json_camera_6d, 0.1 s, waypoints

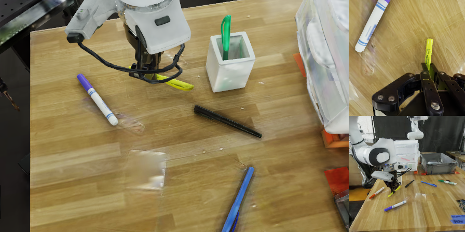R -45 -87 617, -3 43 90, 34 -84 41, 10. Camera 539, 0 -45 -89
{"arm": {"position": [-0.045, -0.087, 0.617], "rotation": [-0.938, -0.321, 0.128, 0.345, -0.842, 0.415], "gripper": 0.010}}

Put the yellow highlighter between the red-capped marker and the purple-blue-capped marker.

{"arm": {"position": [-0.046, -0.091, 0.619], "rotation": [-0.931, -0.331, 0.155, 0.365, -0.834, 0.414], "gripper": 0.000}}
